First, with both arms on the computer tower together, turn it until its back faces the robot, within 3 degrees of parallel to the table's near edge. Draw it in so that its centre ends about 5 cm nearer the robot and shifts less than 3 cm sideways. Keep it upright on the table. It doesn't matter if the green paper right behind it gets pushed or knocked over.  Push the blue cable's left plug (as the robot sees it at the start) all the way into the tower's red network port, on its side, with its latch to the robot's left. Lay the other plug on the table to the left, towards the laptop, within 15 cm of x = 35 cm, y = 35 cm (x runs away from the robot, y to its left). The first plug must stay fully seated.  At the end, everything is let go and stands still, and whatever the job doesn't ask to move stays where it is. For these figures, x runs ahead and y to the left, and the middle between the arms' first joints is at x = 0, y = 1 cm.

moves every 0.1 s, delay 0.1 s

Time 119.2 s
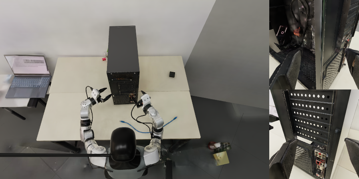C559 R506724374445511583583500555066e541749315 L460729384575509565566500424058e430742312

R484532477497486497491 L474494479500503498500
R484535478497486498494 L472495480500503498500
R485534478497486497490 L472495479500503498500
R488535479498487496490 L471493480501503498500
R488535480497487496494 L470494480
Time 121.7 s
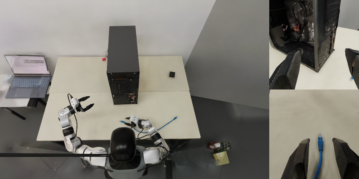C559 R486779348410537525526500596032e548758296 L435724365582507557558500418058e416734298

R500506498 L496501500
R500504497 L495501499
R500503498 L495501499
R500502498 L495501499
R500502498 L495500499
R500502497 L495500499
R500502497 L495500499
R500502497 L496500499
R500503497 L496501499
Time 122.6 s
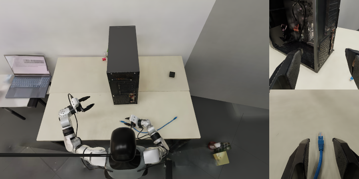C559 R485780348410537523525500597032e548758297 L435724365582507557558500418058e416734298

R500503498 L496501500
R500502498 L497500500
R500502498 L497500500
R500502498 L498500499
R500502498 L498500499
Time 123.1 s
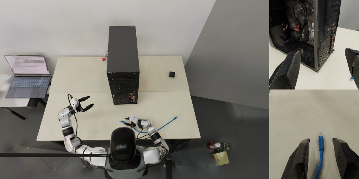C559 R485780348410537523525500597032e548759297 L435725365581507558558499419058e416734298

R500502498 L498500499
R500502498 L497499500
R500502498 L497499500
R500502498 L497499500
R500502499 L498500499
R500502499 L498500499
L498500499
L497499500
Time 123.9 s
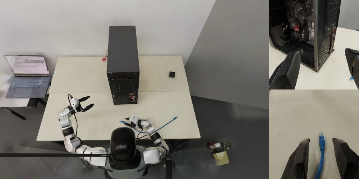C559 R485781348410537523525500597032e548759297 L435725365581507558558499419058e416734298

L497500500
L497500500
L498500499
L498500499
R499502500 L498500499
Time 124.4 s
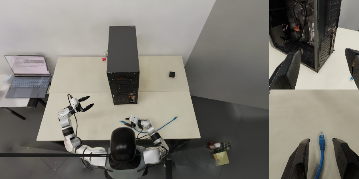C559 R485781348410537523525501597032e547759297 L435724365581507558558499419058e416734298

R497504502 L498500499
R497504502500501500500 L498500499
R496505503 L498500499
R496504504 L497500500
R496504504 L497500500
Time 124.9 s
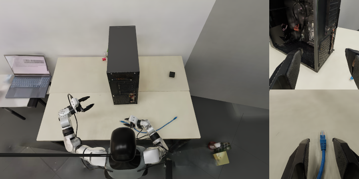C559 R484783348410537523525502597032e546759297 L435724365581507558558499418058e416734298

R497504504 L497500500
R496505504 L498499500
R496504504
R496504503
R496504503
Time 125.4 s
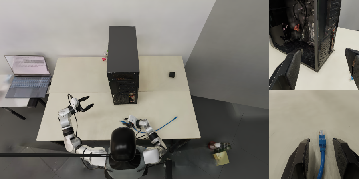C559 R483785349410538523526502597032e544760298 L435725365581507558558499419058e415734298

R496504502
R497504503
R497505502
R497504502
R498505502
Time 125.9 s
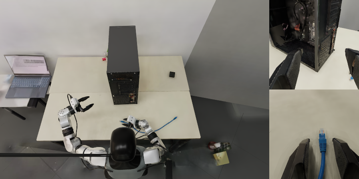C559 R481788349410538523526502597032e543760299 L435725365581507558559499419058e415734298

R499506502
R499504502
R500506501
R500500500500500500500
hold
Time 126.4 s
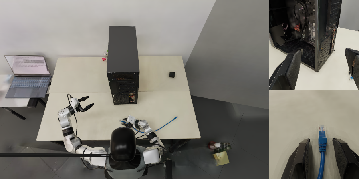C559 R481789350410536524525500597032e542761299 L435724365581507558559499419058e415734298

hold
hold
R501501501500500500468
R501501500500500500468
R500501501500500500481
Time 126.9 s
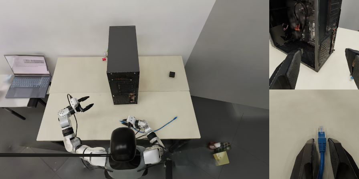C559 R481789350410536524526501597009e542761299 L434724365581507558559499419058e415734298

R500501500500500500491
R500501500500500500491
R500500500500500500491
R500501500
hold
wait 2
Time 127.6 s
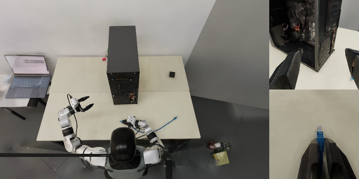C559 R481789350410536524525500597009e542761299 L434724365581507558559499419058e415734298

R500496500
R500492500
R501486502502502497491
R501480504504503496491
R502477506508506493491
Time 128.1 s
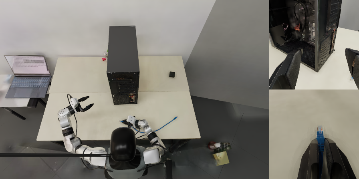C559 R481787350411538524526499597009e543760299 L434724365581507558559499419058e415734298

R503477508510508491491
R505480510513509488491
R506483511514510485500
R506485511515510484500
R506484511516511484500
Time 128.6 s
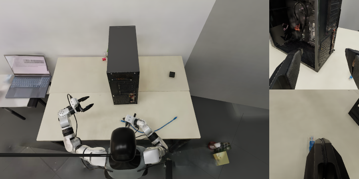C559 R483779353422547541535480591000e546759299 L434724365581507558559499419058e415734298

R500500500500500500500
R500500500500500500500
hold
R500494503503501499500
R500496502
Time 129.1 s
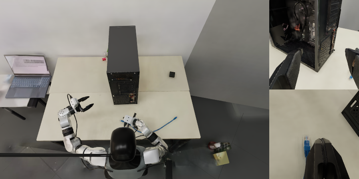C559 R483778354427550546537473589000e546758299 L434724365581507558559499419058e415734298

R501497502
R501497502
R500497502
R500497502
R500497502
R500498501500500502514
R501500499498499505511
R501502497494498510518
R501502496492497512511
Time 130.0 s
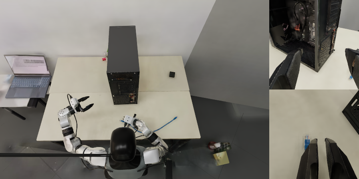C559 R484779353425549545537475589012e546759299 L434724365581507558559499419058e415734298

R501500498494498510507
R501500498494498510512
R501501497494497511511
R501501497494498510507
R501500497494498509500
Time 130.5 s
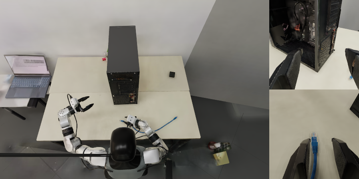C559 R484782351417542536537492593031e546759297 L434724365581507558559499419058e415734298

R500499497495498509500
R500499499497499507500
R500497501499500504500
R500496501
R500496501
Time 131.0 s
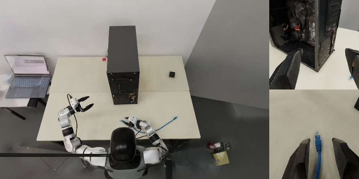C559 R485782351414539533536499593031e546760296 L434724365581507558559499419058e415734298

R500496501
R500496501
R500496501
R500496501
R499496501
R499496501
R500497501
R500497501
R500497501
R500497501
R500497501
R499498500
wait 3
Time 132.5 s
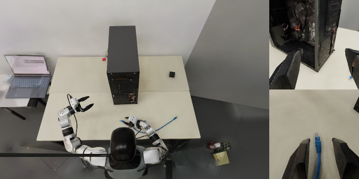C559 R484782351414538533536499593031e546760296 L434724365581507558559499419058e415734298

hold
R498502501500499500500
R497505501500498500500
R496506501
R496508499500498500500
R496508500500497499500
R496507500
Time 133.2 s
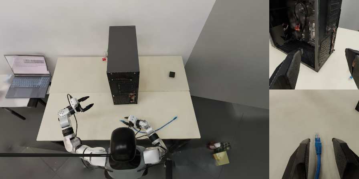C559 R483783351413537532534500594031e545760297 L434724365581507558559499419058e415734298

R496508500
R495509499500498499500
R496508500
R496508500
R496508500
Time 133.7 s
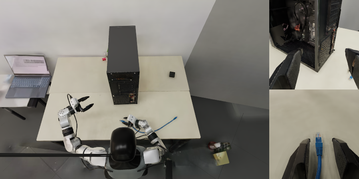C559 R482785351412537530532500595031e543760298 L434724365581507558559499419058e415734298

R496507500
R496508500
R496509501
R497508500
R498508500
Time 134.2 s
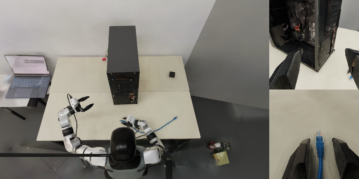C559 R480788352412537530532500595031e542761298 L434724365581507558559499419058e415734298

R499509499
R499509499
R500500500500500500500
R500500500500500500500
hold
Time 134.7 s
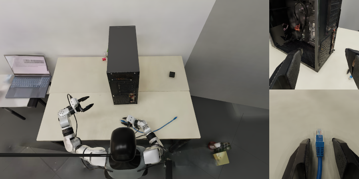C559 R480788352411536530531499595031e541761299 L434724365581507558559499419058e415734298

hold
R500501500500500500469
R500502500500500500469
R500502500500500500481
R500502500500500499490
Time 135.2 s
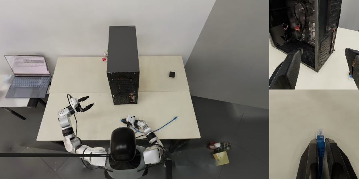C559 R480788352411535530532499595011e541761299 L434724365581507558559499419058e415734298

R500502499499500499490
R500502499499500499490
hold
hold
hold
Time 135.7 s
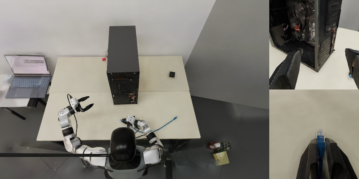C559 R480788352411535530532499595011e541761299 L434724365581507558559499419058e415734298

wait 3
R500497500
R500493500
R501486501502502498490
R501480503505503497490
R503477506508505493490
R504477508511507490490
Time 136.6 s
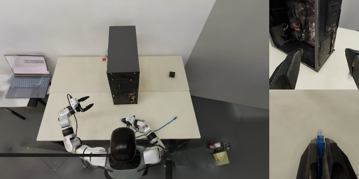C559 R480784353414539533534495594011e543760299 L434724365581507558559499419058e415734298

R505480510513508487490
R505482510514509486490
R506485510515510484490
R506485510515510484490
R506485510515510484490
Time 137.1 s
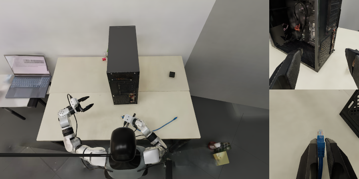C559 R482778356427547550542473587011e544759300 L434724365581507558559499419058e415734298

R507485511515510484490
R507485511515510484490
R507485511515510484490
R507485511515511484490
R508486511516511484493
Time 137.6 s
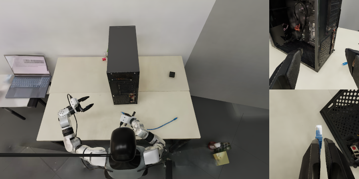C559 R485772360447549569543445572003e542758305 L434724365581507558559499419058e415734298

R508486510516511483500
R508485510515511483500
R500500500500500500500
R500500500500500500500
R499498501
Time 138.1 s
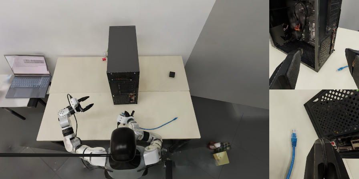C559 R487770362462548579539431561000e537756310 L434724365581507558559499419058e415734298

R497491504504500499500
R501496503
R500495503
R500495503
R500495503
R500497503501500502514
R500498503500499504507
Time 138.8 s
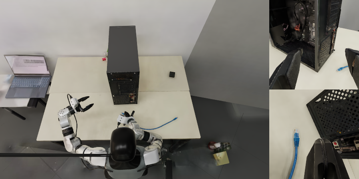C559 R486769362463547580538430560001e538756309 L434724365581507558559499419058e415734298

R500502504496498510507
R500505504492496514500
R499506505490495517508
R499505506490495518506
R498505505490495519508
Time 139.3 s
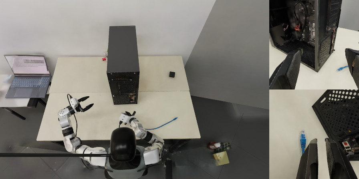C559 R486773363450550571546446570013e541758305 L434724365581507558559499419058e415734298

R499506505490495519506
R499505505490494519509
R500506505490494518506
R500505505490495518508
R500505504491496517506
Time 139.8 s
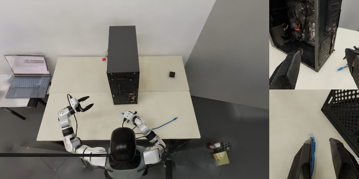C559 R486777364435547559551470581024e543759302 L434724365581507558559499419058e415734298

R500503504493497513500
R499502503494497513500
R499503503493496513500
R499501503494497512500
R500500503496498510500
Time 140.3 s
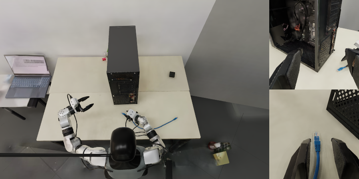C559 R486781364424542550551491586028e542759302 L434724365581507558559499419058e415734298

R499498503497498509500
R499496503499499506500
R500495503500499504500
R499494502
R499495502
